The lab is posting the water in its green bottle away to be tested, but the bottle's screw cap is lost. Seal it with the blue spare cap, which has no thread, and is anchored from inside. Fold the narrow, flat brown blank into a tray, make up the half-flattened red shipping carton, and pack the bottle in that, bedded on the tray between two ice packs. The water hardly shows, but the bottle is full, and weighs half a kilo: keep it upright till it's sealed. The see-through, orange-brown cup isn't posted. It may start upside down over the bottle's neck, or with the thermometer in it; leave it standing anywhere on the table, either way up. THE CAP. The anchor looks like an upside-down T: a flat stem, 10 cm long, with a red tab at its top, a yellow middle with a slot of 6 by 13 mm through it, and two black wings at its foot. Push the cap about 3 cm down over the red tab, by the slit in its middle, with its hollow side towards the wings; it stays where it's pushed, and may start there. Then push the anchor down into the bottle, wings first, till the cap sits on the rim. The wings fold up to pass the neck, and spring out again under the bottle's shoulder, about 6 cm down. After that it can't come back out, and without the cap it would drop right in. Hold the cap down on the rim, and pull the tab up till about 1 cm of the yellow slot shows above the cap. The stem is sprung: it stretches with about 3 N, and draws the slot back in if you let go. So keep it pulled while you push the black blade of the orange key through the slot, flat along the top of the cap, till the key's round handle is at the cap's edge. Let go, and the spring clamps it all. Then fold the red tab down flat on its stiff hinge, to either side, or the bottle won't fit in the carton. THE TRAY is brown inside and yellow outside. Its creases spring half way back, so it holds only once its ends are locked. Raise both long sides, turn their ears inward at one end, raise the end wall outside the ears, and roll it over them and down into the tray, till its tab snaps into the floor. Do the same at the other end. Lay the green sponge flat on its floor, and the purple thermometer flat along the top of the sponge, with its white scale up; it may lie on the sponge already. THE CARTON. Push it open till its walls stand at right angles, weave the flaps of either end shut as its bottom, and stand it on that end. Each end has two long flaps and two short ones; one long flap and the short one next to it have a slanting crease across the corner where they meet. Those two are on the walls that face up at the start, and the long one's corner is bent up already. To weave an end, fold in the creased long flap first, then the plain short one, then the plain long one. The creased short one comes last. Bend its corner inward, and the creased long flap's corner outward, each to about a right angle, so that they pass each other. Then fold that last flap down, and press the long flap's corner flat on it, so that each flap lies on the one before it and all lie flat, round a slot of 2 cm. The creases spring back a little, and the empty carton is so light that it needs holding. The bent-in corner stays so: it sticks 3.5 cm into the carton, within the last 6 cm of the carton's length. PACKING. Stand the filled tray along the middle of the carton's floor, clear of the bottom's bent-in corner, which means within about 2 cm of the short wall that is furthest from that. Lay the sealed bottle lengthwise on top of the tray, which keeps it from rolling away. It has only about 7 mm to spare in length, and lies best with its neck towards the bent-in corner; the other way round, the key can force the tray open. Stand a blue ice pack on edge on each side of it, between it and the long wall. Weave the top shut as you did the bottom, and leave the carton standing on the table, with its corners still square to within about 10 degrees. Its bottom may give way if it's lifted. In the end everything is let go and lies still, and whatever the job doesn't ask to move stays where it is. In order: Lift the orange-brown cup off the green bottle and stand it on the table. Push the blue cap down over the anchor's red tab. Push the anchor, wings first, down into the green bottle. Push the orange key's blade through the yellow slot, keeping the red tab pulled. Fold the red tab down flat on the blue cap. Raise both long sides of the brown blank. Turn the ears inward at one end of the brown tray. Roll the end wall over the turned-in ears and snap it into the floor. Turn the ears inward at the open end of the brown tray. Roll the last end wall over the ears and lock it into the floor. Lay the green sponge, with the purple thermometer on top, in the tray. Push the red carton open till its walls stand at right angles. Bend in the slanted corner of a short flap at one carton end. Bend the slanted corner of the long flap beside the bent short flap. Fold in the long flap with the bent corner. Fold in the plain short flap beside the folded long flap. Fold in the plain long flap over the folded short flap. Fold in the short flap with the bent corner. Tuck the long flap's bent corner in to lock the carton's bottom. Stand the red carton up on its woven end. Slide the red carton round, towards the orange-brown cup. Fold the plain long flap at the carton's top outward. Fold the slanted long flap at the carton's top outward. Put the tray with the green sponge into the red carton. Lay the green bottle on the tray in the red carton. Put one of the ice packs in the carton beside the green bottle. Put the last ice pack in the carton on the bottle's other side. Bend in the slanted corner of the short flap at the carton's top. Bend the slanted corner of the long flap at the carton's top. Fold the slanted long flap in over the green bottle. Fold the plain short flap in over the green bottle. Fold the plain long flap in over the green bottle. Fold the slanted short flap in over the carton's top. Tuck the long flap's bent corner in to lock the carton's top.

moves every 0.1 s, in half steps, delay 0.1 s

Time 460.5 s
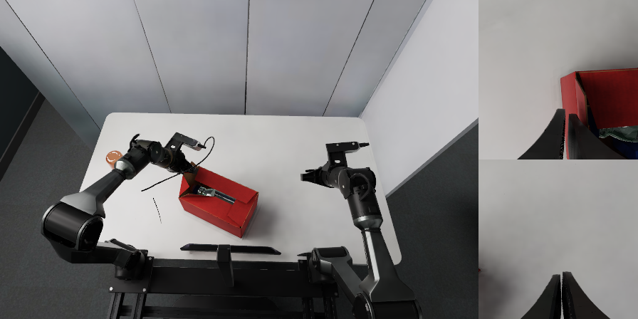C559 R562682346497585552600500506000 L454704364528592529589487456000

L566518467494524504500
L557532471490520506500
L547542474488516509500
L533550478486512509500
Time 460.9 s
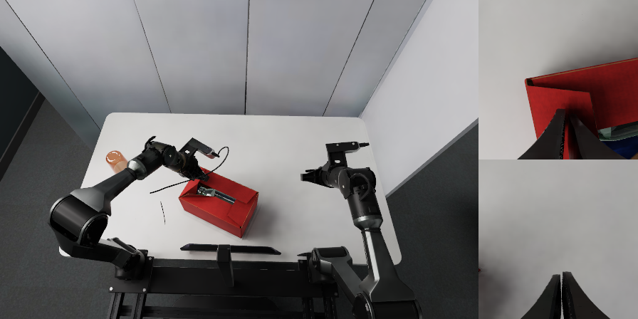C559 R562682346497585552600500506000 L464707360530593522583487446000

L523552483485510511500
L513536485488506507500
L507522488492504504500
L501516486494504504500
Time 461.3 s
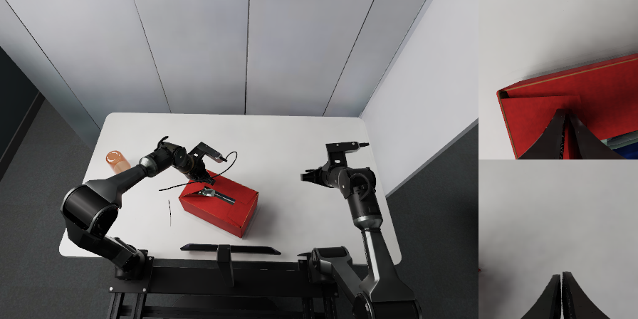C559 R562682346497585552600500506000 L468713359528595517581486443000

L501514486494502504500
L501484486502502498500
L501454486512502493500
L499428486517502489500
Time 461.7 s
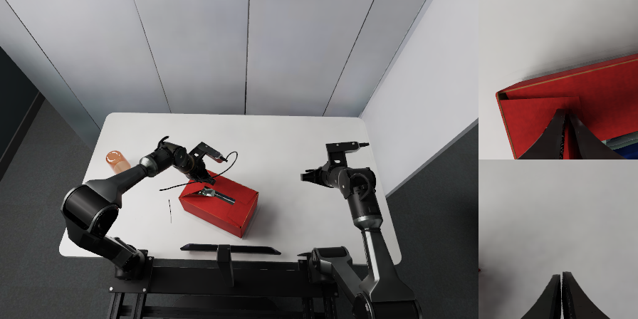C559 R562682346497585553600500506000 L468712359528594517581486443000

L499412488521502485500
L497442488514502491500
L495472488506502496500
L495494488
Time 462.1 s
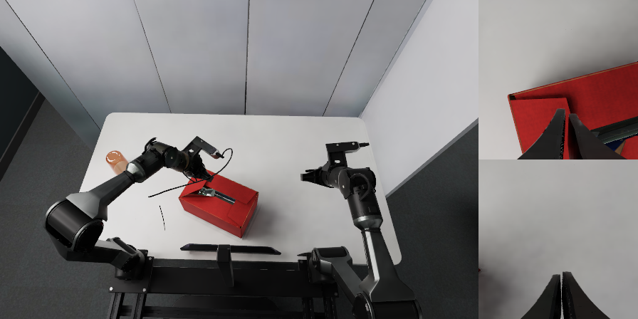C559 R562682346497585553600500506000 L469700359535590527580487441000

L497498488
L497498488
L497500488
L495500488
L497498488
L497500488
L495500488
L497500488
L497500488
L495500488
L486496461500504500500
L477492431504506498500
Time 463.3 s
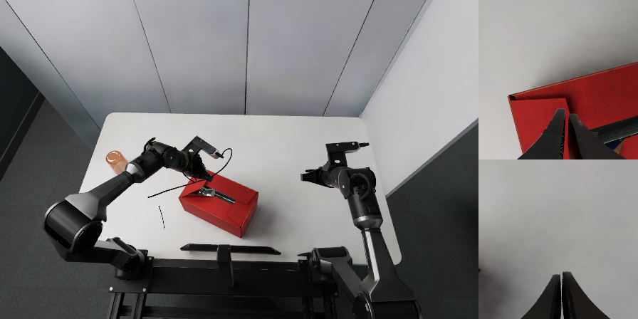C559 R562682346497585553600500506000 L468700359535589528579487441000

L470490411504508496500
L479494435504508498500
L479494437506508496500
L476494427508510494500
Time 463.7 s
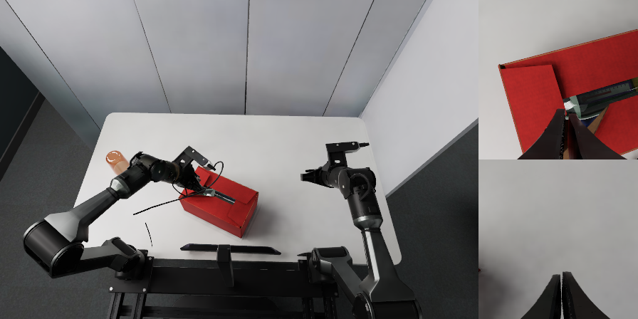C559 R562682346497585553600500506000 L464698349538588529578487438000

L472492411510512494500
L481496435506510496500
L481524447496508502500
L479554449487506511500
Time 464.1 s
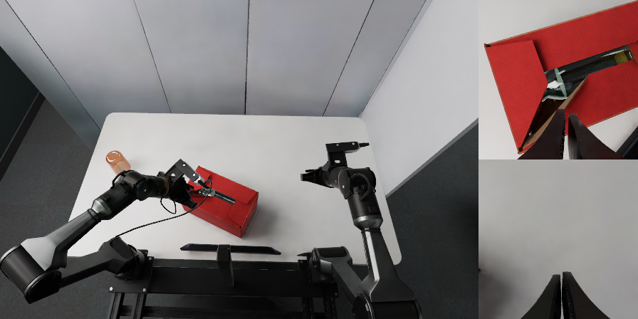C559 R562682346497585553600500506000 L461696338543585532574488434000

L484550457487506511500
L489552485481500515500
L491558510477494519500
L492548532479488517500
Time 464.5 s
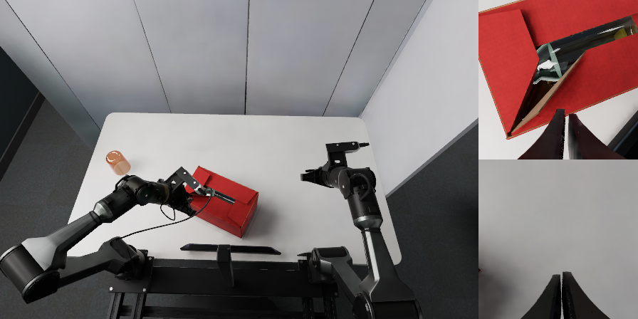C559 R562682346497585553600500506000 L459703334539589525573487433000

L490526549487484511500
L491514555490484506500
L493514552492486506500
L494524538488490509500
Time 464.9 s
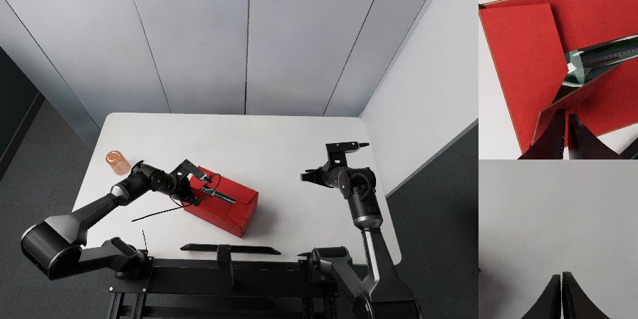C559 R562682346497585553600500506000 L459709342531593520579486441000

L495532528486492509500
L495538518485496511500
L495540512485496511500
L492530504488498509500
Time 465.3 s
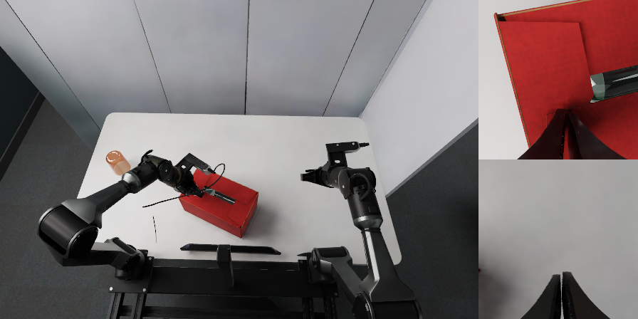C559 R562682346497585553600500506000 L459712348527595516582486445000

L490524494490498506500
L487524489490498506500
L485524487490498506500
L483492489502498500500
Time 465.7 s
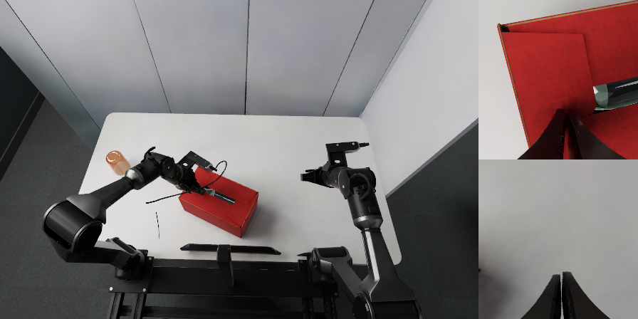C559 R562682346497585553600500506000 L460713350527595516583486445000

L479458489514496493500
L475428489523496487500
L480408493529496483500
L484440493519498489500
L489476489508498496500
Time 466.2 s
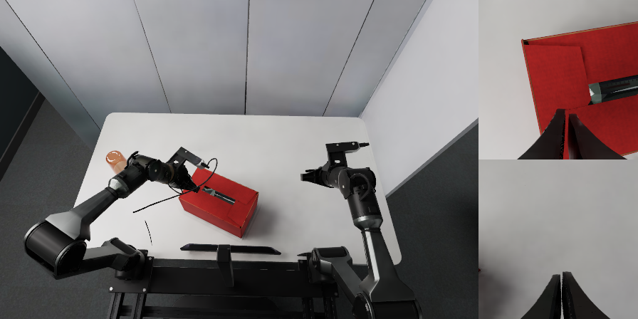C559 R562682346497585553600500506000 L457701351533590529583487446000

L493500486
L495506486
L495504488
L496504490
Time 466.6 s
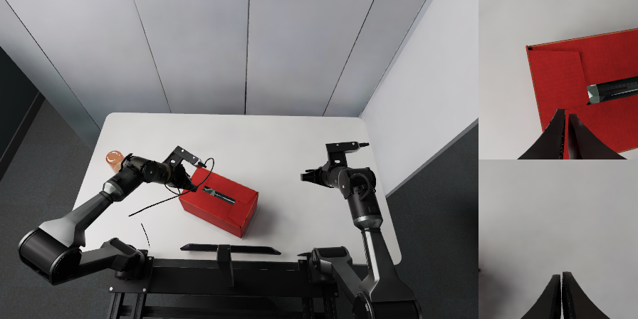C559 R562682346497585553600500506000 L457699350534588532583487446000

L494504490
L496504490
L495504488
L495502488
L496504490
L496504490
L496504490
L495504488
R500500500500500500540 L489474483504502502540
R500500500500500500540 L485446479512504503540
R500500500500500500540 L483428477516506505540
R500500500500500500529 L487438483514504505528
R500498500500500500515 L487446485512504503514
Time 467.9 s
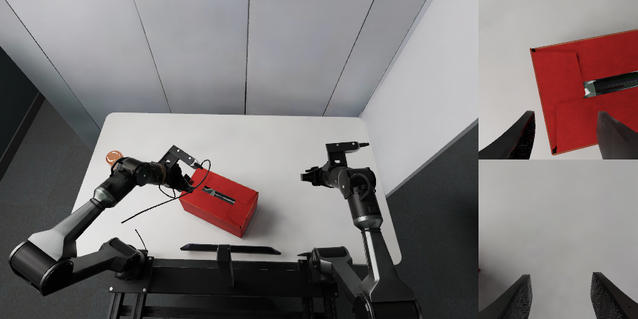C559 R562682346497585553600500506050 L455691348534587537582491444051

R500500500500500500505 L489454485512502501500
L491456484512502501500
L491462486510502502500
L492468490508502502500
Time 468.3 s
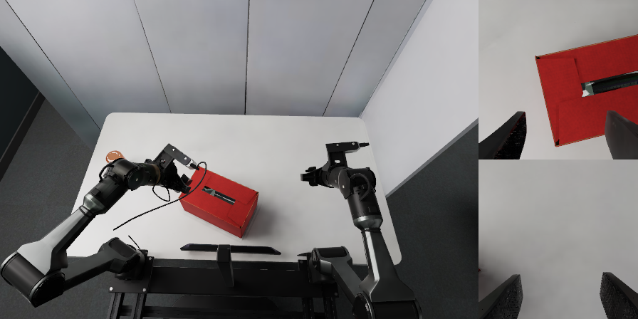C559 R562682346497585553600500506060 L454684346534584542582495443060

L494472490506502502500
L496476490506502502500
L494476490506500502500
L494478492506500502500
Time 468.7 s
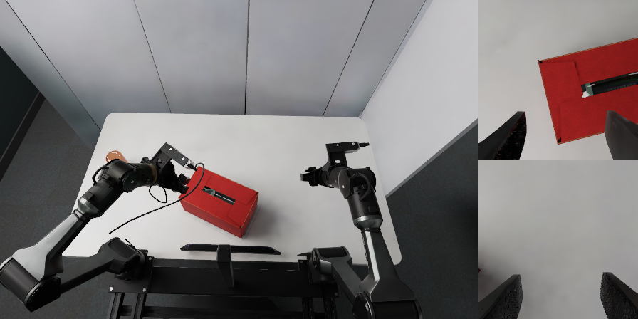C559 R562682346497585553600500506060 L453680346535582545581497442060

L494478492506500500500
L496482494
L496488494
L496492496
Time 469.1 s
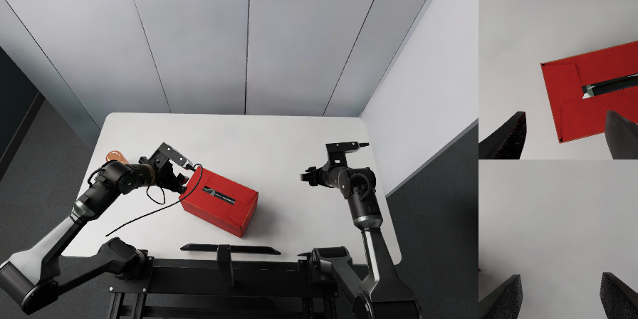C559 R562682346497585553600500506060 L453678345535581547581499442060

L496494496
L496494496
L496494496
L496494496
L498496496
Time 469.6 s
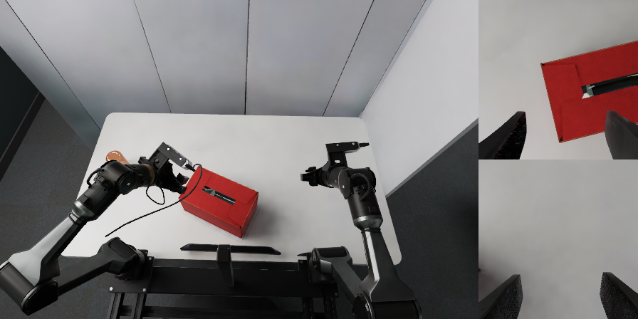C559 R562682346497585553600500506060 L453677345535581547581499442060

L498498498
L498496498
L498496498
L498498498
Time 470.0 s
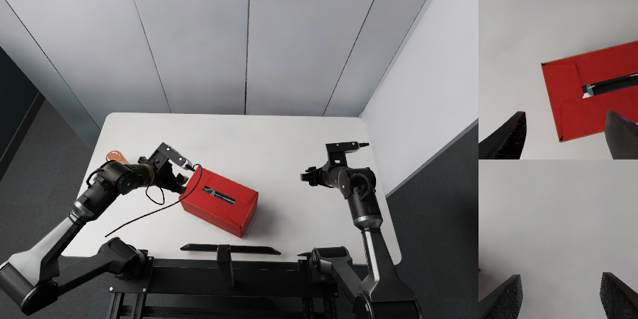C559 R562682346497585553600500506060 L453677345535581547581499442060

hold
hold
L498498498
hold
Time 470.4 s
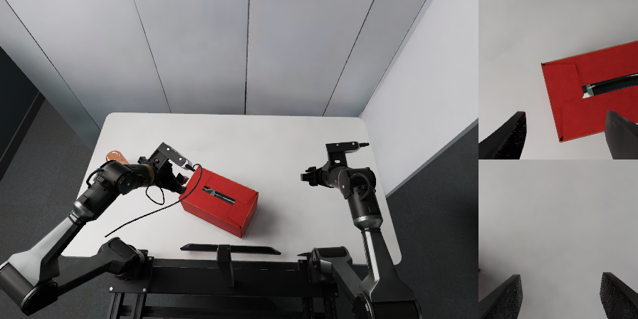C559 R562682346497585553600500506060 L453677345535581547581499442060

hold
hold
hold
hold
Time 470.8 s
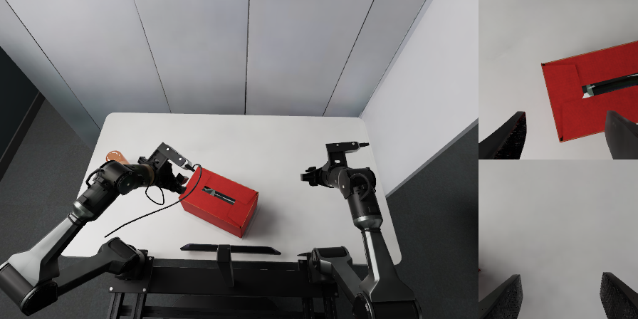C559 R562682346497585553600500506060 L453677345535581547581499442060

done
